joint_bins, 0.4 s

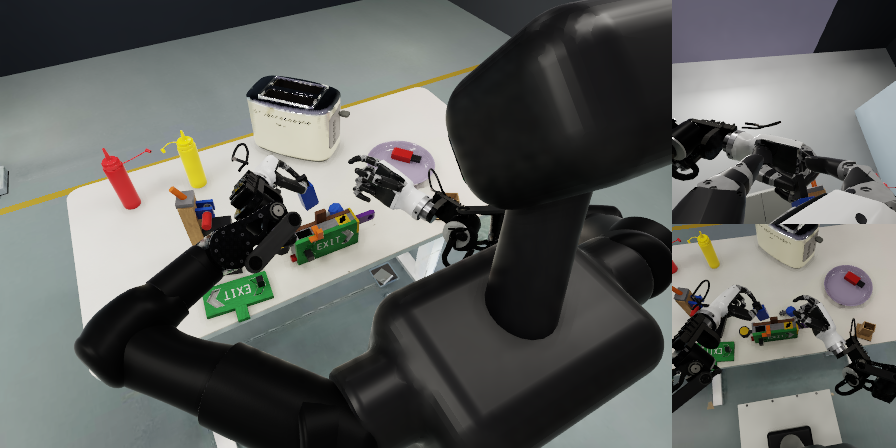R joints 32 -29 31 103 -15 -29 25, 435 -57 261, 28 73 62, 96 -18 -22, 32, tips -21 115 185, -22 168 203, -34 117 152, -55 123 145, -76 129 139. L joints -79 40 -16 -103 38 14 44, 468 42 237, 3 -86 -51, 99 8 -7, 9, tips 21 139 171, 23 186 182, 30 145 130, 52 150 125, 74 154 119. Camera -105 274 811, 58 -31 -75, -47 -88 0

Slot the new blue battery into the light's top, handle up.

124 130 132 128 124 129 125 106 128 128 128 128 128 128 128 128 128 128 128 128 128 128 128 123 122 177 135 159 129 97 0 128 128 128 128 128 128 128 128 128 128 128 128 128 128 128
